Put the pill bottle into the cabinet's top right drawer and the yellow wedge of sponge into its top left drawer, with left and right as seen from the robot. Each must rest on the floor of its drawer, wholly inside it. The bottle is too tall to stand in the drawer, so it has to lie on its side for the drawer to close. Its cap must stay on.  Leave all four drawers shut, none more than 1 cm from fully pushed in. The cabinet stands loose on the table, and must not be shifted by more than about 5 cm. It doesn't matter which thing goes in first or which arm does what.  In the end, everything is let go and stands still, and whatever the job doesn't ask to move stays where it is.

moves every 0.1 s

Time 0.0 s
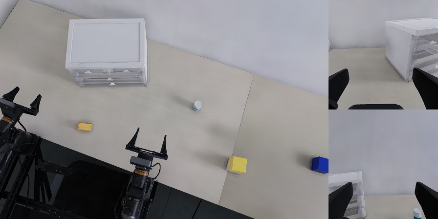C573 R489756309526477594597507475099 L353780358532520593594503467098

R497495512497496502460
R493490524493493503460
R491486535492491504468
R489483540493491503488
R489485542494492503500
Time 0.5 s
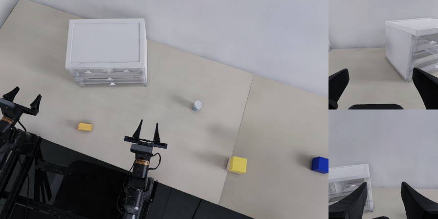C573 R486755318518490598598508483053 L353780358532520593594503467098

R492488531496494502500
R491493531497496502500
R490497535495496501500
R488499541494496501500
R493497531497497500500
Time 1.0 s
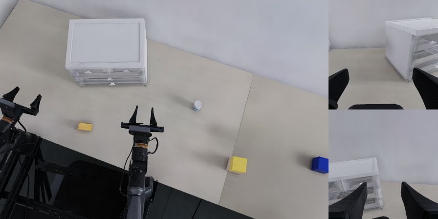C573 R481755334508503600599511491053 L353780358532520593594503467098

R492500530497498500500
R489504533496497500500
R485507538495496499500
R490504529497498499500
R488507528497498498500
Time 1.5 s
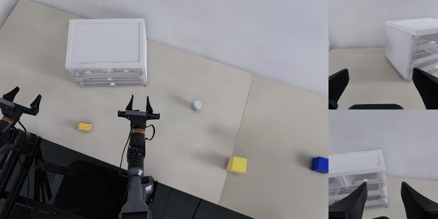C573 R476761346503513599599510495053 L353780358532520593594503467098

R487512530496498498500
R484514534496498498500
R489510526
R488512525498499498500
R485515527497499498500
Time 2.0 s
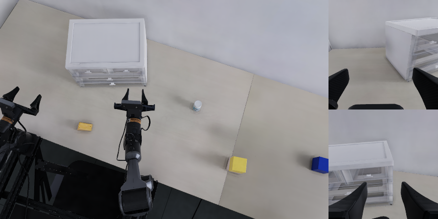C573 R470769357500521598600507498053 L353780358532520593594503467098

R482520530496498497500
R487514523498499498500
R487516521498499497500
R486517521498499497500
R485518521498499497500
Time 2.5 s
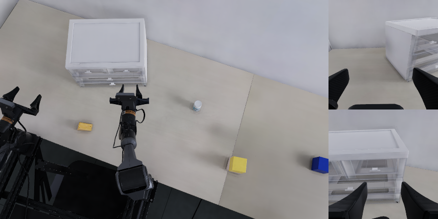C573 R463779365498529596600504501053 L353780358532520593594503467098

R487516518498499497500
R491509514
R493507511500500498500
R494506510
R495505509501500498500
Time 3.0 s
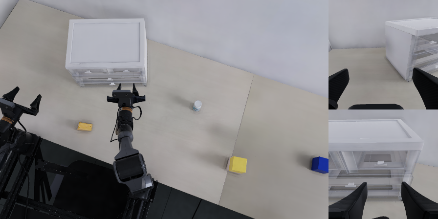C573 R459785369498533594600502502053 L353780358532520593594503467098

R496504508
R496503508501500499500
R496502508
R496502508501500499500
R496502508
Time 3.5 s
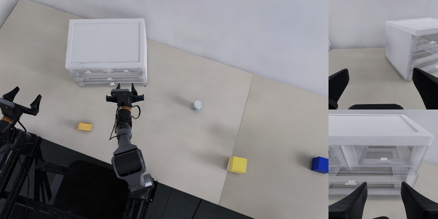C573 R457788371497535594600501503053 L353780358532520593594503467098

R497500506
R499497505
R500496504
R500495504
R500496504
R500496504
R500495504
R500496504
R500496504
R500496504
R500496504
R500496504
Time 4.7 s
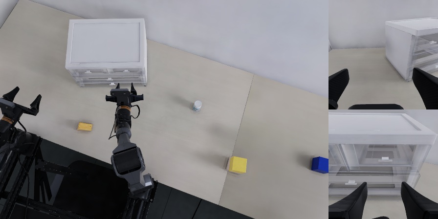C573 R457789371497535594600500503053 L353780358532520593594503467098

R500496503
R500497502
hold
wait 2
R501498510
R501497520
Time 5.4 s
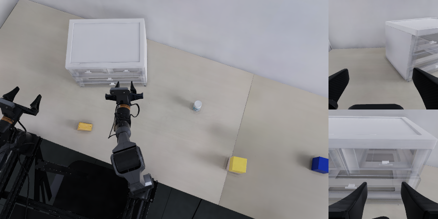C573 R456787374498533595600500502053 L353780358532520593594503467098

R501497527
R503499529
R502502524497499499500
R502503518497499499500
R501504514497499499500
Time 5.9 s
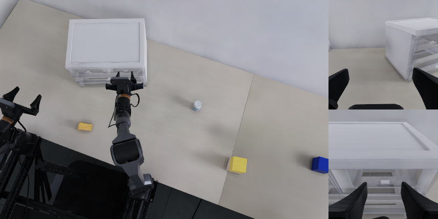C573 R457786385498532595600501502053 L353780358532520593594503467098

R501504513
R501504508
R501504503
R501504501498499499460
R501504501499499499460
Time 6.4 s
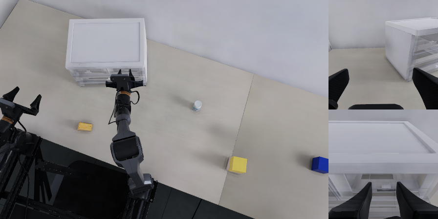C573 R457786387498533594600500502033 L353780358532520593594503467098

R502503501499499499463
R501503500499499499472
R501503500499499499472
R501503500499500499472
R500503500
R500503500
R501503491
R501503482
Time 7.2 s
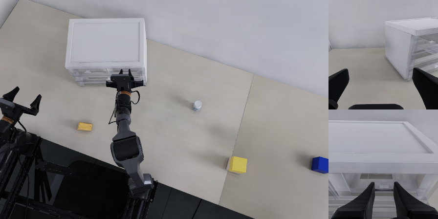C573 R457786386498533594600500502029 L353780358532520593594503467098

R501503468
R502503458
R502503468
R502502467
R502502462
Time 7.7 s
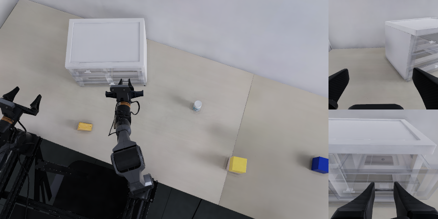C573 R457786375498533594600500502029 L353780358532520593594503467098

R502502468
R502501466
R502501462
R503501469
R503501467
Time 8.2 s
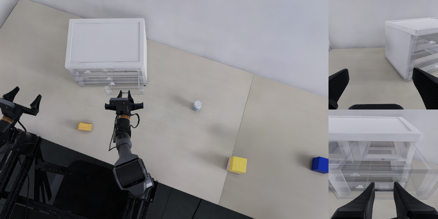C573 R457786360498533594600500502029 L353780358532520593594503467098

R502500462
R503500470
R503500475
R502500477
R503499482
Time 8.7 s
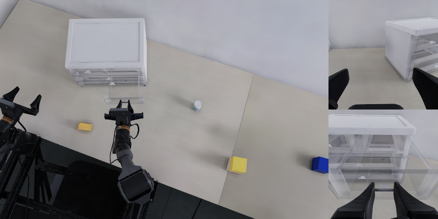C573 R457786349498533594600500502029 L353780358532520593594503467098

R503499490
R502499495500499499524
R502499497500499499524
R502499497500500500519
R501501497
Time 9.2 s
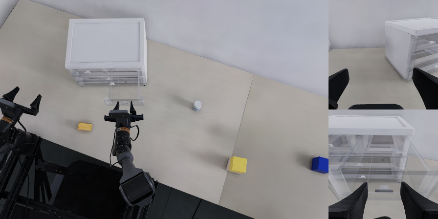C573 R458786348498533594600500502051 L353780358532520593594503467098

R501502497
R501501497
R502501497
R502501497
R501501497
R503500484
R505498471501500500500
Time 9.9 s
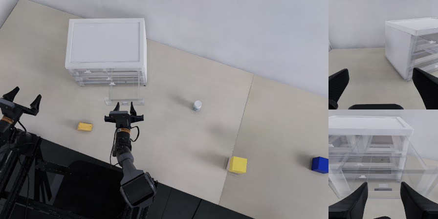C573 R458785346498532595600500502051 L353780358532520593594503467098

R521488468507503500515
R537478471512506501515
R547468476517508500507
R550465478519509499500
R546470483517509496500
